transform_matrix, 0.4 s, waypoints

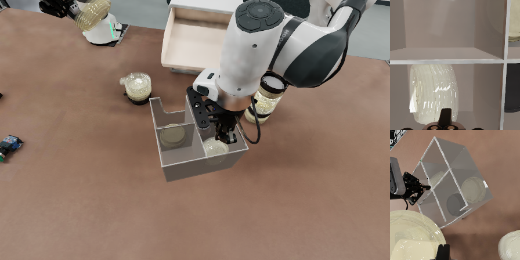R 484 -288 336, 18 73 -66, -16 -64 -75, 2. L 611 91 107, -6 2 -100, -94 -35 5, 0. Camera 932 5 567, -59 2 -81, -9 99 9
right matrix: 0.970 -0.164 0.179 0.484 -0.242 -0.643 0.726 -0.288 -0.004 -0.748 -0.664 0.336; gripper: 0.002
left matrix: 0.349 -0.935 -0.062 0.611 -0.936 -0.351 0.024 0.091 -0.044 0.050 -0.998 0.107; gripper: 0.000

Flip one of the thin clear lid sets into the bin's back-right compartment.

right matrix: 0.970 -0.164 0.179 0.484 -0.242 -0.644 0.725 -0.288 -0.004 -0.747 -0.665 0.336; gripper: 0.000
left matrix: 0.349 -0.932 -0.103 0.612 -0.937 -0.347 -0.038 0.078 -0.001 0.110 -0.994 0.104
